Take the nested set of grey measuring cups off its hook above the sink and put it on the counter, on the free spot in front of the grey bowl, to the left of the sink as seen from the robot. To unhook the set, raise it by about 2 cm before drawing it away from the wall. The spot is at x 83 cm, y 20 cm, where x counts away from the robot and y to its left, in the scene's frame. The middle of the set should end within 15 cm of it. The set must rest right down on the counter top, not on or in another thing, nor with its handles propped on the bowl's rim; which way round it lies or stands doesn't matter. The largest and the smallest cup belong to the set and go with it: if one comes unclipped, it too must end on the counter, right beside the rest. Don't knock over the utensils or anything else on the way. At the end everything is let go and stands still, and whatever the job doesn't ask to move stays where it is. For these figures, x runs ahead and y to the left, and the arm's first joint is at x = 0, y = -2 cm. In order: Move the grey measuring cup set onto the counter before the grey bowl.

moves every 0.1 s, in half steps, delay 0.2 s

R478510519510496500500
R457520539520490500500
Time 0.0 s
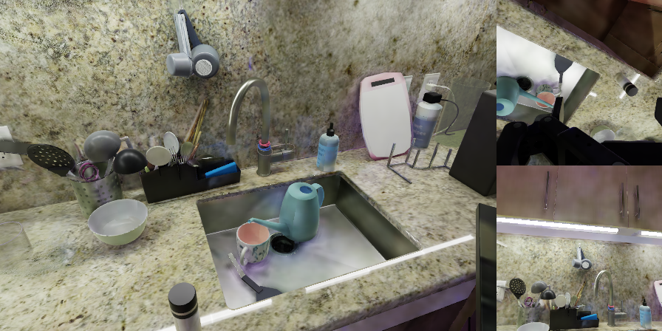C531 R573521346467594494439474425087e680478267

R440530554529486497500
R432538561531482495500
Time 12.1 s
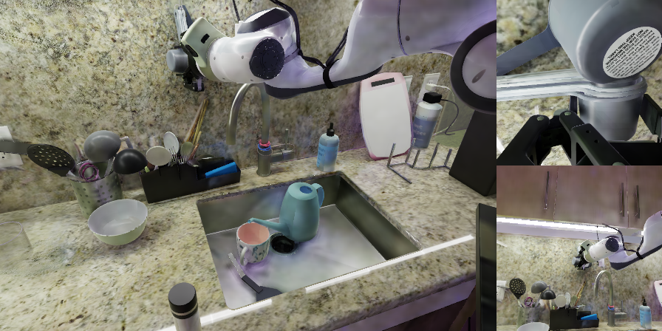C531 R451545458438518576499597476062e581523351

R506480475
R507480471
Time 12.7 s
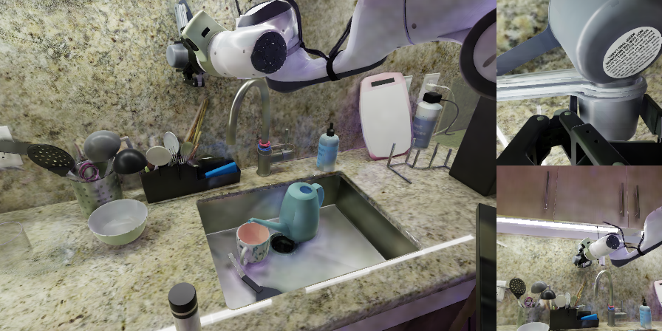C531 R452543457437518576499597475062e581518350

R508492477
R507492481
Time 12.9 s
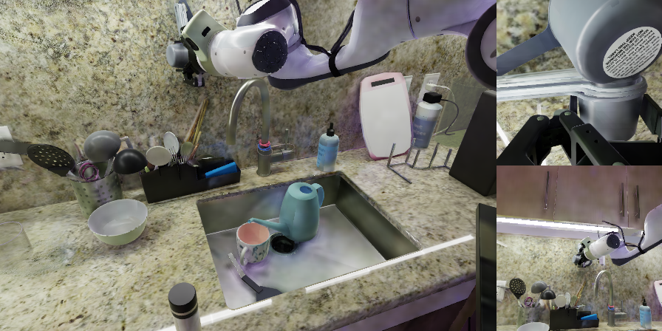C531 R452542456437519576499597475062e582516350

R505492483
R505492483
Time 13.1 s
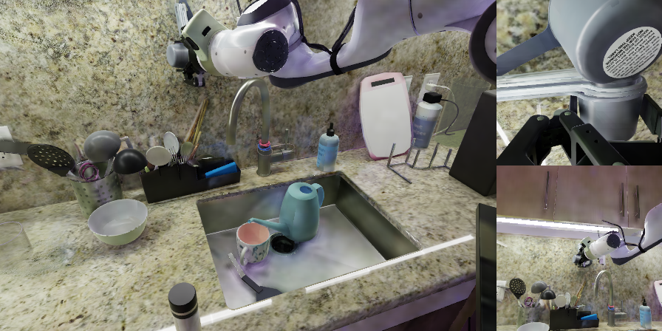C531 R452542455437519576499597475062e582515349

R503490482
R503490482
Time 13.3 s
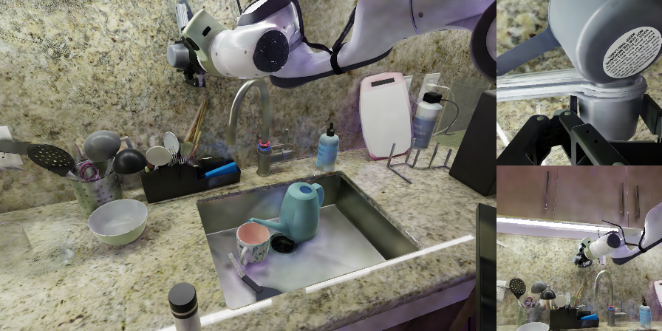C531 R452542455438519576499597475062e582514349

R503490482
R503490482
R504490452
R507488424498500498490
R510486396
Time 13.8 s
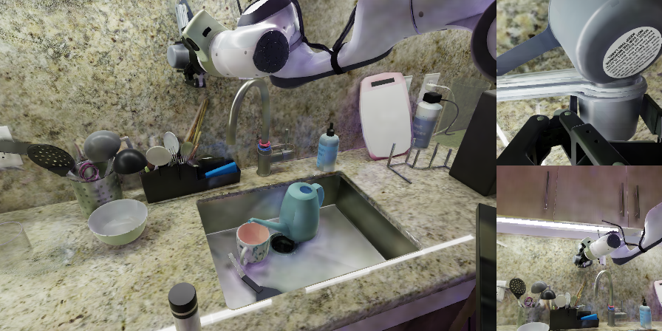C531 R453543455438519576499597475062e582514349

R514484409
R521490404494502497490
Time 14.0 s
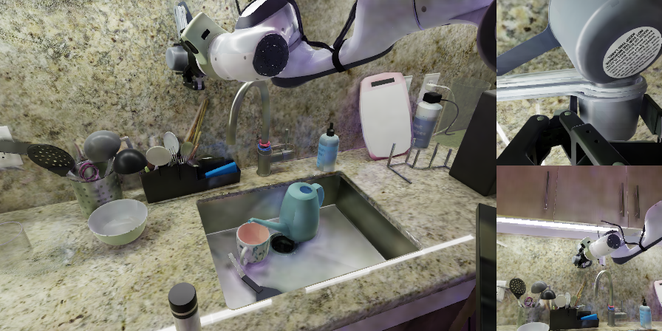C531 R452543451437519575499597475062e582511348

R526500401491504494490
R527510393489504494490
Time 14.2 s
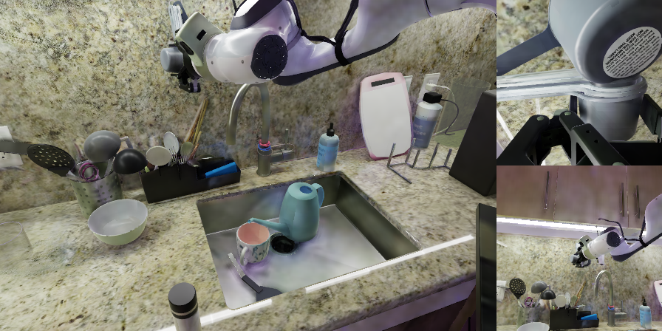C531 R450542445437519575499597475062e583505345

R526506411490504496490
R524512411485504495490
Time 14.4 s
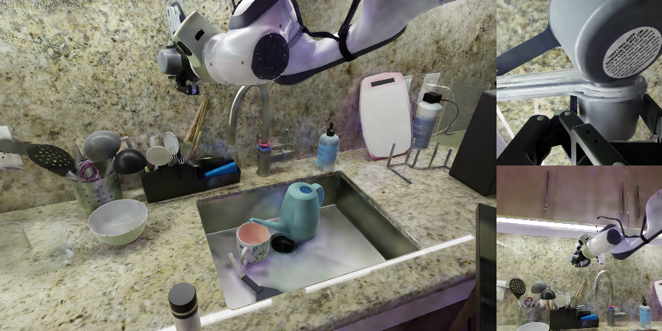C531 R450543439437521575500596473062e584500342

R524518409479506494490
R522524400473506493490
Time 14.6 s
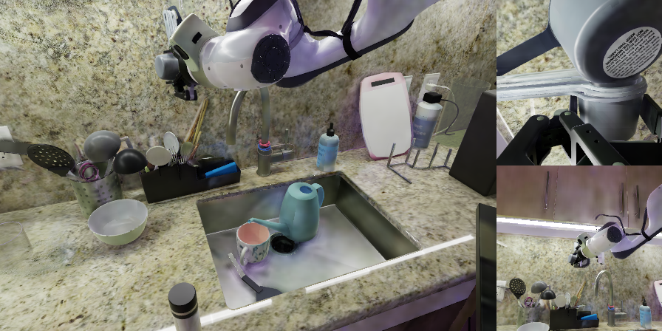C531 R450544433437523574500596471062e585496339

R519516416479504492490
R515518413477504490490
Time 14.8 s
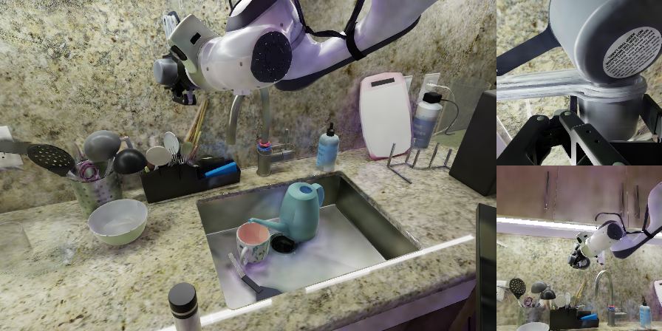C531 R450546428437527573500594465062e586493337

R514522411473502489490
R509528402470502489490
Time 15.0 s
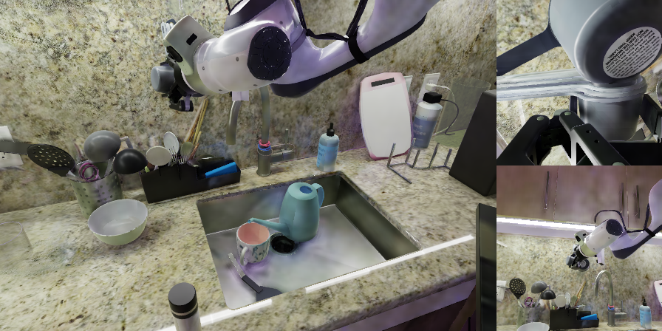C531 R450548422438533571500591459062e586491336

R508518418477500492490
R505522416475498492490
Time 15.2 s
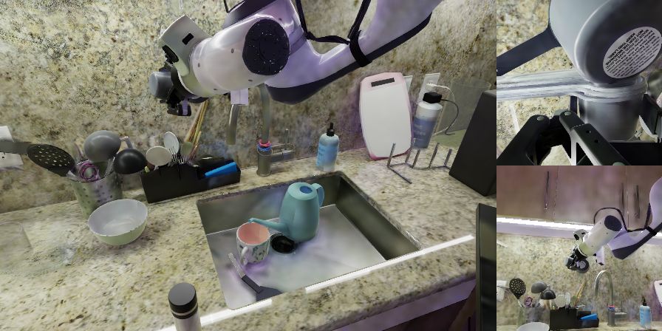C531 R450551417440538570501588453062e586490334

R503526413471498491490
R499532404467498490490
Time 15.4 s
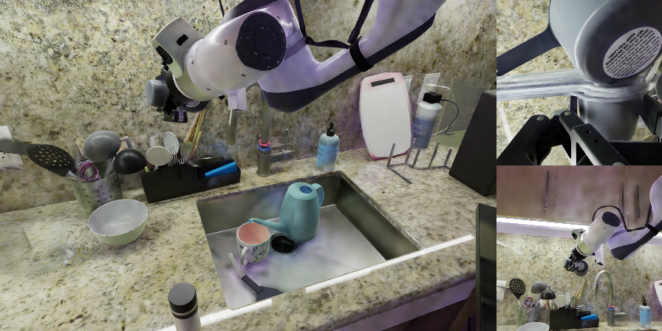C531 R449553412440544567502585447062e586489333

R495538400465498492490
R493542399463498491490
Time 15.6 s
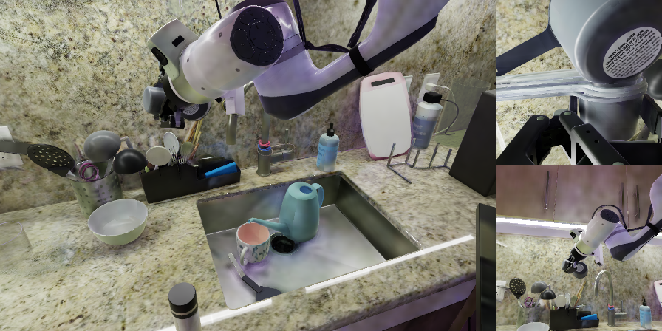C531 R449556407442549564503580441062e586488332

R496542408465498492490
R495548414463498489490
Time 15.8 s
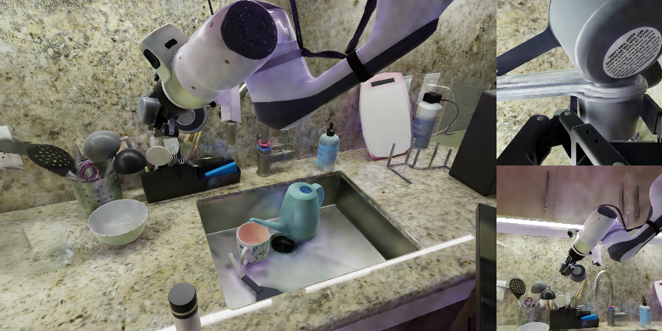C531 R447560400442556559504574433062e586488332

R492554419463500489490
R488554427465500490490
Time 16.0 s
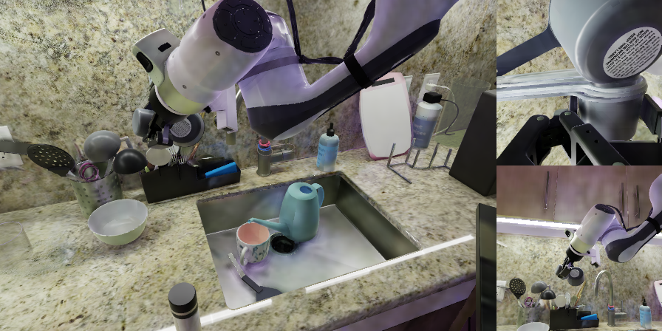C531 R446564393443562554505568427062e586488332

R482560428463498491490
R480564429463498493490
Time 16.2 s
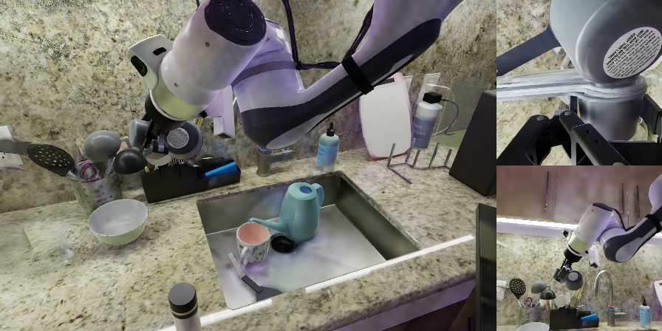C531 R445568388445568548505561421062e586489332

R479562435465498494490
R476564439463498493490
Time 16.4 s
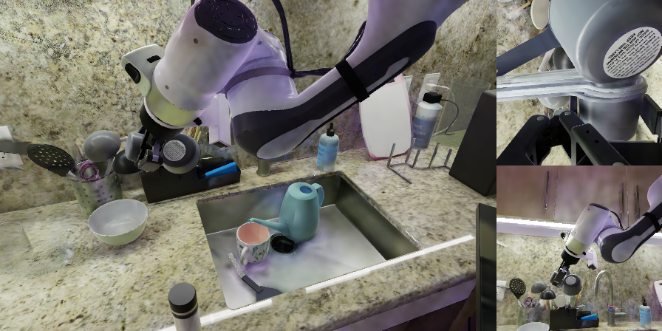C531 R444573383446573542506553415062e585490333

R472566440461498493490
R469560448464498496490
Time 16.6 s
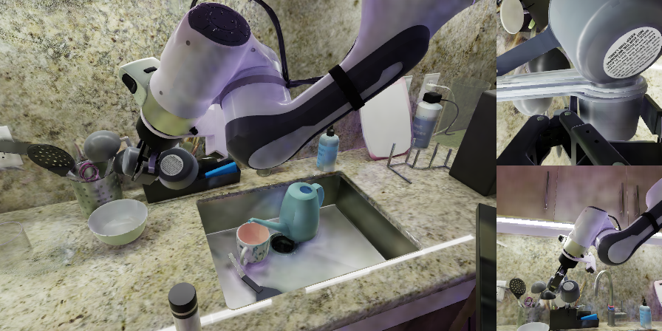C531 R443578378448578535507545411062e584493335

R466564451462498495490
R464568453460498495490
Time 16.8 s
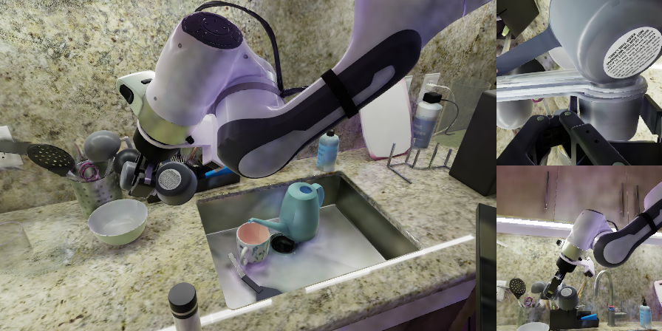C531 R443584373450582527507536407062e583496337

R465562457462498495490
R464566461462498497490
